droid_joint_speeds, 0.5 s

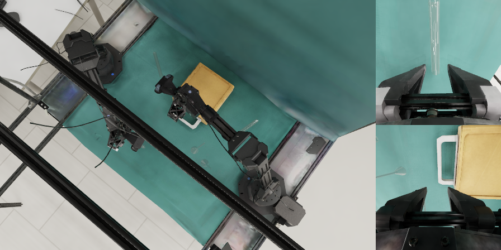R joints -7 25 -21 5 87 -8, 40 0 184, -8 -3 -100, 100 2 -8, 36. L joints -32 14 25 0 49 -42, -194 155 45, -2 -2 -100, -98 -20 3, 37. Camera -223 -231 1509, 17 13 -98, 63 -78 0

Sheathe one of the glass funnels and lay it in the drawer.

[0.00, 0.00, 0.00, 0.00, 0.00, 0.00, 0.46, 0.00, 0.05, 0.02, 0.01, -0.08, 0.01, 0.46]
